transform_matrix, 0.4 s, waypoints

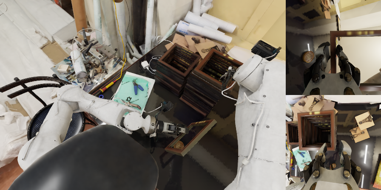R 656 -165 335, 65 2 -76, -6 -100 -8, 40. L 425 -102 136, 50 -84 -21, -9 -29 95, 18. Camera 148 -67 836, 39 29 -87, 59 -80 0
right matrix: 0.757 -0.063 0.650 0.656 -0.098 -0.995 0.017 -0.165 0.646 -0.077 -0.760 0.335; gripper: 0.040
left matrix: 0.860 -0.088 0.502 0.425 0.459 -0.293 -0.839 -0.102 0.220 0.952 -0.212 0.136; gripper: 0.018

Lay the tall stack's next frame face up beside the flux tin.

right matrix: 0.742 -0.060 0.667 0.675 -0.045 -0.998 -0.040 -0.161 0.669 -0.001 -0.744 0.337; gripper: 0.042
left matrix: 0.862 -0.378 0.337 0.401 0.176 -0.400 -0.899 -0.105 0.475 0.835 -0.278 0.117; gripper: 0.000
